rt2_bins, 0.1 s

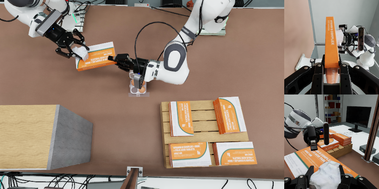R 461 -235 366, 47 82 -33, 86 -50 -1, 53. L 475 -115 337, -23 -97 0, 0 0 100, 26. Camera 876 35 1040, -32 0 -95, -2 100 0

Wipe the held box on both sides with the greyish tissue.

0 122 147 127 128 128 129 218 128 128 128 128 128 128 255
